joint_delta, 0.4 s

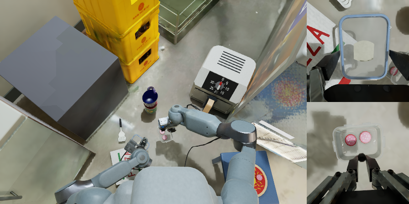R joints -6 68 -70 71 5 -32 -49, 424 -51 86, -2 9 -100, 96 27 0, 16. L joints 60 -57 27 -103 -98 -28 -65, 319 135 90, 40 8 -91, 78 -56 29, 91. Camera 74 31 1449, 37 2 -93, 2 -100 -1

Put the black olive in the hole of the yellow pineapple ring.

R500497500505500497500496 L500500500500500500500459
